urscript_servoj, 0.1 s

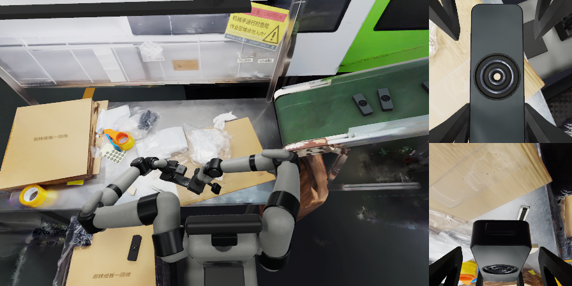R joints -66 17 -93 -101 -103 -37 -18, 315 125 159, 16 42 -89, -93 36 0, 64. L joints -20 74 -37 -114 2 -9 -69, 342 195 155, -20 -50 -84, -93 37 0, 44. Camera -130 16 1290, 51 0 -86, -2 -100 -1
servoj([-1.1437, 0.2895, -1.6145, -1.7557, -1.8040, -0.6454, -0.3130]) # right
rq_move(73) # right
servoj([-0.3485, 1.2848, -0.6453, -1.9903, 0.0376, -0.1558, -1.2074]) # left
rq_move(131) # left

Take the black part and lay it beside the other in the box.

servoj([-1.1586, 0.3071, -1.6117, -1.7777, -1.7872, -0.6496, -0.3221]) # right
rq_move(71) # right
servoj([-0.3473, 1.3017, -0.6418, -1.9851, 0.0514, -0.1516, -1.1878]) # left
rq_move(255) # left
